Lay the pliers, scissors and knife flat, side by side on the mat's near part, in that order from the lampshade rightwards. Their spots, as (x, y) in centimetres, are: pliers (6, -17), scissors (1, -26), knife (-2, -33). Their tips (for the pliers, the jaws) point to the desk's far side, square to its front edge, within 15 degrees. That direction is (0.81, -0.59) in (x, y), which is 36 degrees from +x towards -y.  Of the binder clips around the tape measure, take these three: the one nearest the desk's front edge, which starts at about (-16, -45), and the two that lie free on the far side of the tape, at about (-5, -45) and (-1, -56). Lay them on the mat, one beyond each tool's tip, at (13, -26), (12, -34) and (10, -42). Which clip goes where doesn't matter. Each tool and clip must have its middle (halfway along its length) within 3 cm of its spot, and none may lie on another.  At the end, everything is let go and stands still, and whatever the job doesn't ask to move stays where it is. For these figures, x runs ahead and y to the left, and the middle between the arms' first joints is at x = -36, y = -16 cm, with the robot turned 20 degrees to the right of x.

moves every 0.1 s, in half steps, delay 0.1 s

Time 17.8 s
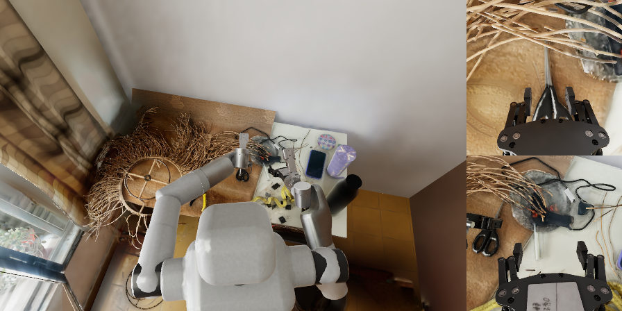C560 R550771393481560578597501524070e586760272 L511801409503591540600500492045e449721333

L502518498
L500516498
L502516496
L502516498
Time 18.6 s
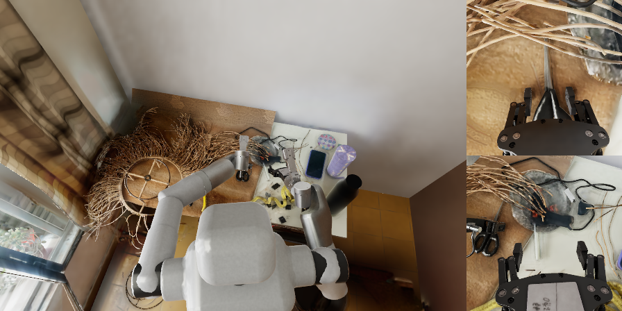C560 R550771393481560578597501524070e586760272 L511805409503591541600500492045e451723333

L500504496
L500504496
L500504498
L500504498
L500504496
L500504496500498500460
L500504496500498500460
L500504496498500500467
L500502498500500500476
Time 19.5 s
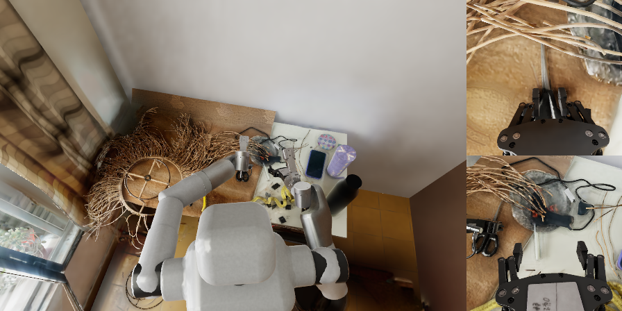C560 R550771393481560578597501524070e586760272 L511805409503591541600500493025e451723332

L500502498500500500476
L498502498500500500476
L498486498
L500470500
L497436482
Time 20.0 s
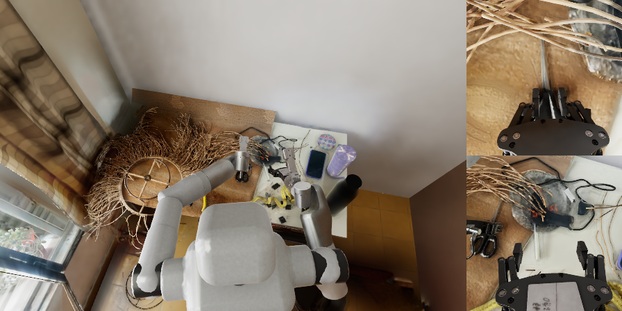C560 R550771393481560578597501524070e586760272 L511805408503592540600500492025e451723332

L494408462
L497436476
L504472498
L502492504
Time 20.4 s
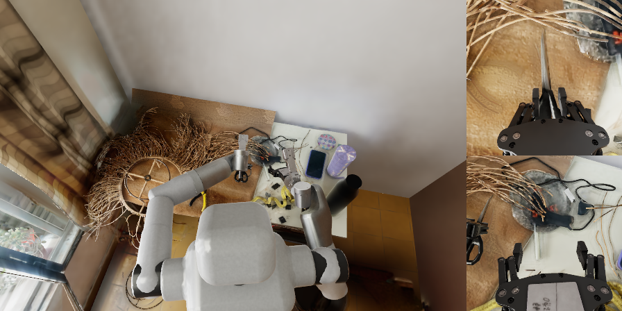C560 R550771393481560578597501524070e586760272 L510794402503592540600500492025e443721333

L502492504
L502492504
L502492504
L500494504
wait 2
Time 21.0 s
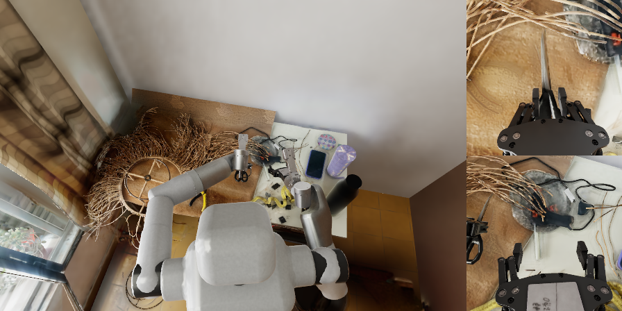C560 R550771393481560578597501524070e586760272 L510793403503591540600500492025e442721333

hold
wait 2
R492504494498492498469 L478498491500502500490
R487510485496484494469 L455496484500506500490
R479516475495474490479 L443496481500508502490
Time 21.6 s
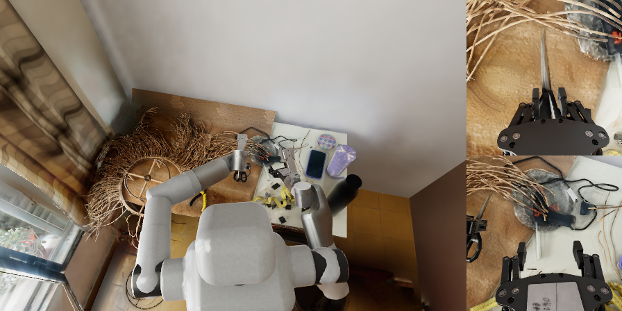C560 R549771392478561577596500527052e589758273 L507792402504591541600500491025e439721332

R474520469493468488500 L445496479498508500490
R474520467491466485500e587448525 L451498479498508500490
R474520467493464486500e586442533 L449498481500508500490
R480520471495464484500 L449496479500508500490e443480485
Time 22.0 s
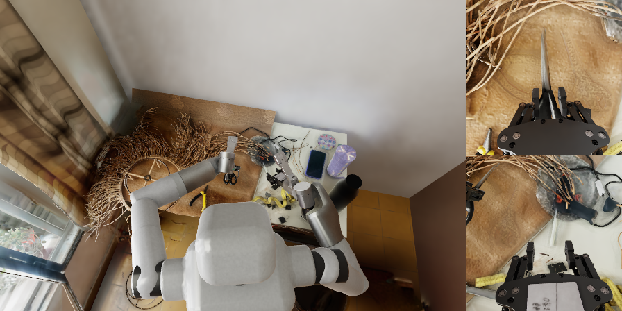C560 R542775385467567567587495549039e602751276 L496791398506591540599500486025e427720330

R476524467491464483500 L445496479500508502490e443478483
R476520469493466484500 L447494483500508502490
R478520471493466486500 L451496481500508500490
R476520471493466486500e541442550 L461498486
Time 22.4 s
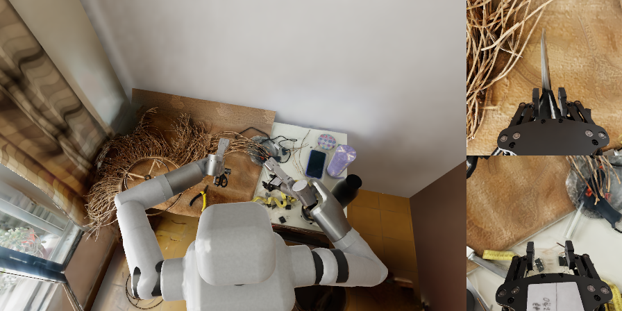C560 R537779378458574553571490570039e613741283 L486790395508591540598500480025e416717326

R477520473493466486500e535444554 L471500486500504502490
R478518471493464486500 L479500489
R477518473493464486500 L478500491500504500490
R475518473495466486500 L474500491500504500490
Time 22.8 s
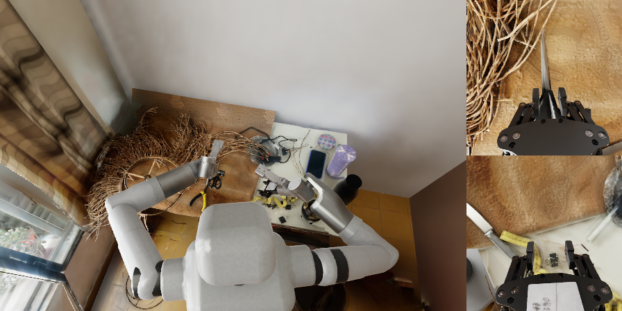C560 R531784371454581537550490586039e619732293 L481789392509591540598500478025e410715323

R475518473495466486500 L469500486498506500490
R474518471493466488500 L475500489
R473516473493466488500 L482500493
R472518470493464488500 L492500494
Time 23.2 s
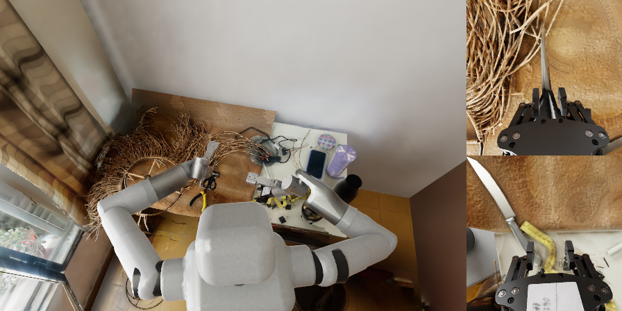C560 R526788364455587520526491596039e618728302 L476789391510591539597500475025e406714320

R471518472493464488500 L492500496
R483510487496480492500 L494502498
R483506489498484494500 L496502498
R483512481496480492500 L498502496500502502490
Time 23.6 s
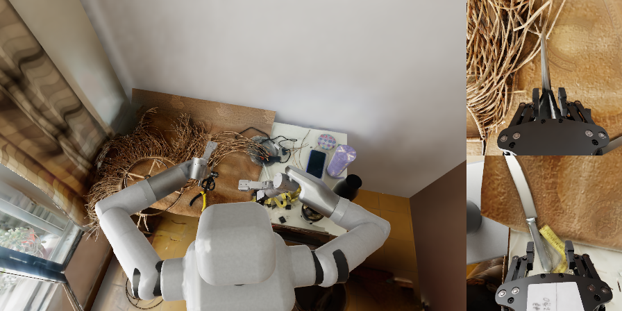C560 R521791359458591508506494600039e614726311 L474788390510591539597500475025e404714319

R481512481494478494500 L496502496
R488506491498488496500 L498502498
R492504496498490496500
R491506489498488496500
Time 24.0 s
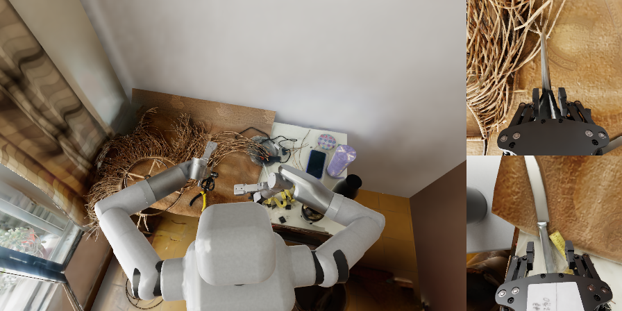C560 R519793356462592500494497600039e612726315 L474788390510591539597500475025e404714319

R490506491498490496500 L498502498
R492506492498490496500
R492504494498490496500
R490504491498490496500
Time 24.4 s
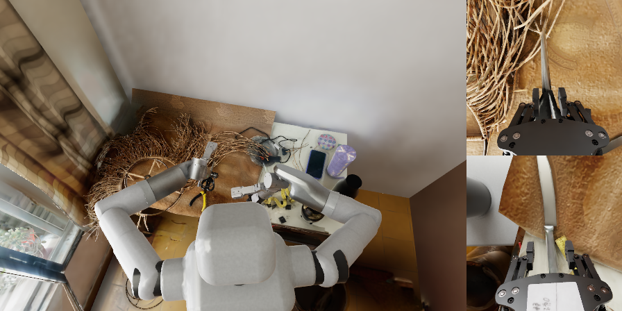C560 R517794354465593496486499599039e609725318 L474789390510592539597500474025e404714319

R492504494498492498500
R496502498
Re500490508
Re500490506
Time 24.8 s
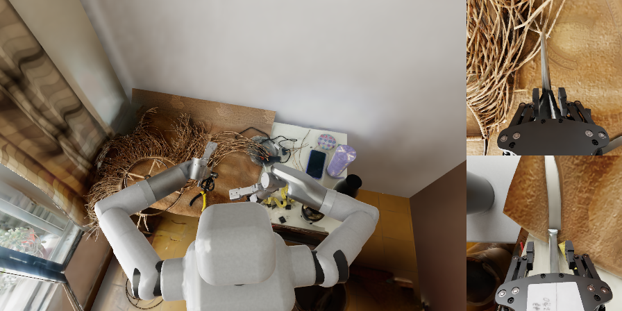C560 R516795353466594494482500598039e608725320 L474789390510592539597501474025e404714319

hold
hold
hold
hold
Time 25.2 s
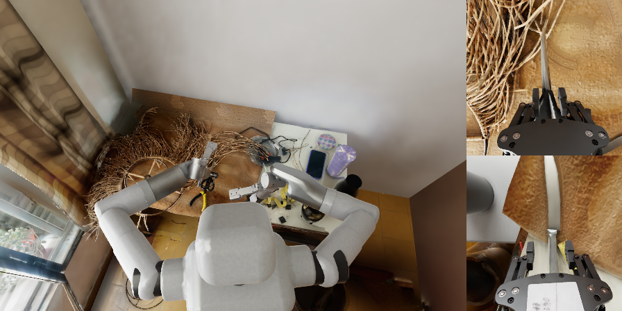C560 R516795353466594494482500598039e608724321 L474789390510592539597501474025e404714319

R496504500
R492508502
R486510501
R486512499
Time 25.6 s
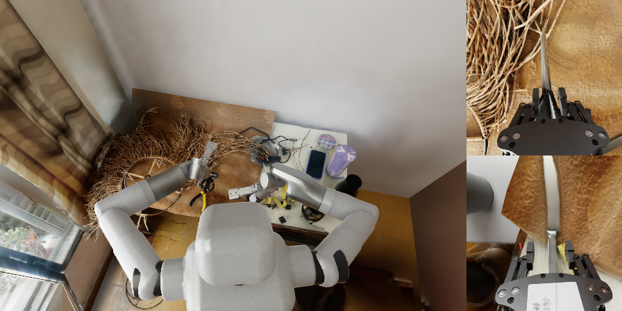C560 R516795353466594494482500598039e608724321 L474789390510592539597501474025e404714319

R488512499500498500500
R488512499
R488512499
R488512499
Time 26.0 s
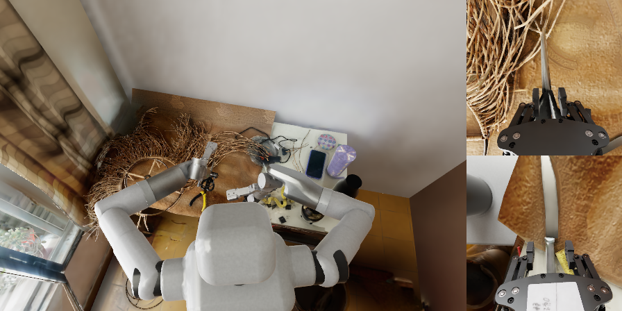C560 R513797354466594494481500598039e605726322 L474789390510592539597501474025e404714319

R488512499
R486512499500498500500
R490508497
R494510498
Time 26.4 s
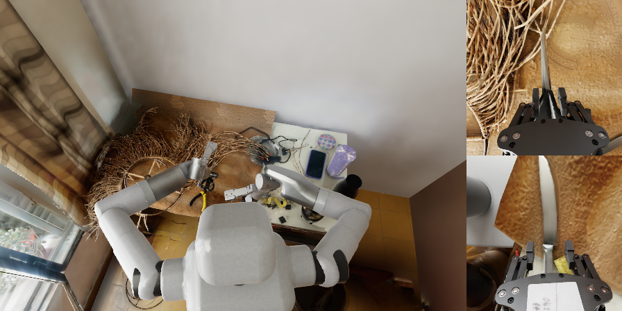C560 R511799354466594494481500598039e603727323 L474789390510592539597501474025e404714319

R498514500
R498518498
R498516498
R498516496
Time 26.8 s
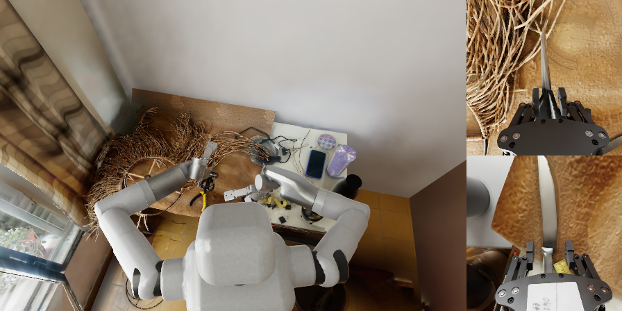C560 R511802354466594494481500598039e603728323 L474789390510592539597501474025e404714319

R498516496
R498518496
R498516498
R498514498
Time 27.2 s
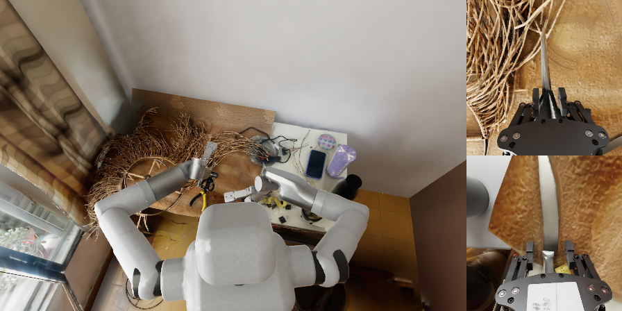C560 R511805354466594494481500598039e602729323 L474789390510592539597501474025e404714319

R498508498
R500500500
hold
R500498500
hold
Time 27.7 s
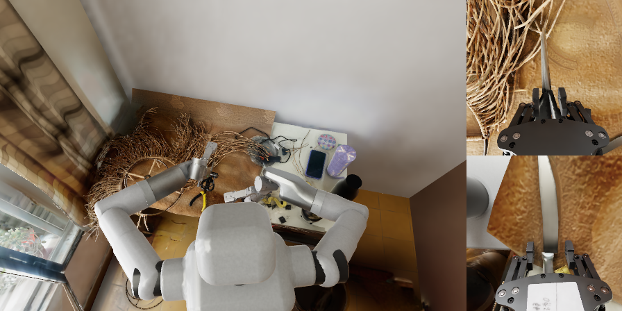C560 R510805354466594494480500598039e602730323 L474789390510592539597501474025e404714319

hold
hold
R498500498500500500460
R498500498500500500460
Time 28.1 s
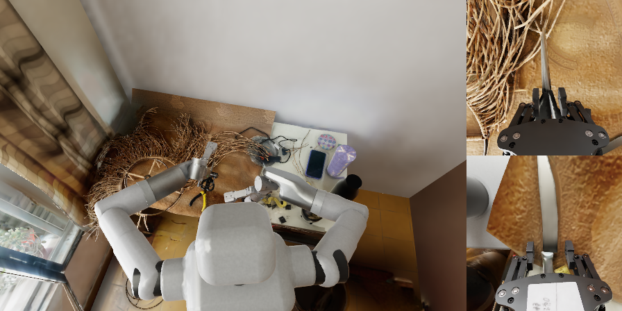C560 R511805355466594494481500598033e602729323 L474789390510592539597501474025e404714319

R498500498500500500473
R498500500500500502481
R498500500500500502481
R500500500500500500481
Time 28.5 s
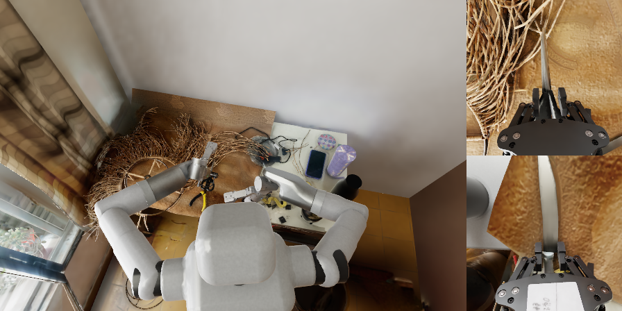C560 R510805354466594494481500598020e602729323 L474789390510592539597501474025e404714319

R502484500
R502468500
R497444518
R494428532
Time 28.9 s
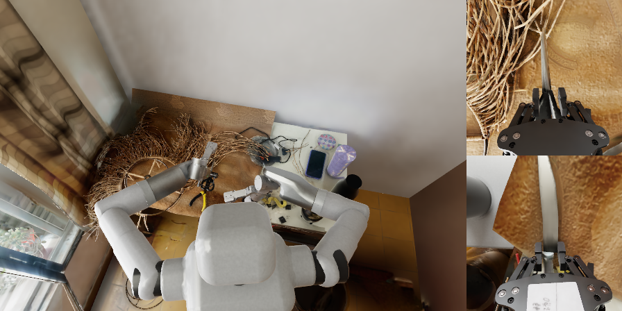C560 R511801354466594493481501598020e603728323 L474789390510592539597501474025e404714319

R495450528
R495480514
R498498500
hold
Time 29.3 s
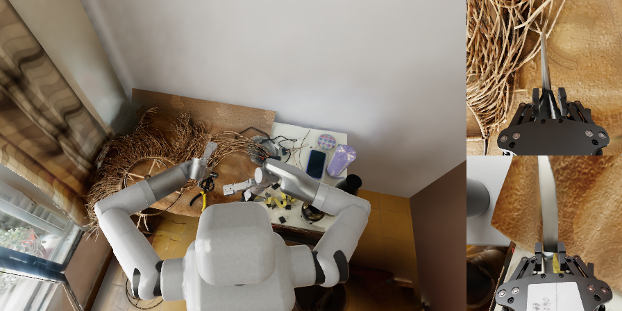C560 R510794358466594494481500598020e602725326 L474789390510592539597501474025e404714319

R498500502500508500490
R498500502500516500490
R496500502500526502490
R496502502500534502490
R496504500498538500490
